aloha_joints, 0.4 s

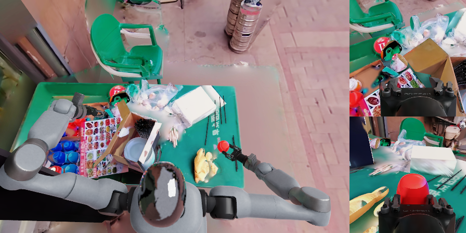R joints -68 -4 -23 103 62 29 -20, 377 -323 107, 63 64 -45, 71 -70 0, 52. L joints 75 51 -8 -101 -113 24 30, 488 421 341, 47 -20 -86, -38 -93 1, 74. Camera -83 -46 1417, 45 3 -89, 4 -100 -1
[1.310, 0.887, -0.135, -1.765, -1.978, 0.426, 0.516, 0.72, -1.190, -0.065, -0.397, 1.791, 1.090, 0.506, -0.344, 0.51]

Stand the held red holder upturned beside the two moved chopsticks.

[1.452, 0.798, -0.067, -1.636, -2.155, 0.393, 0.321, 0.73, -1.227, 0.031, -0.445, 1.647, 1.080, 0.583, -0.307, 0.11]
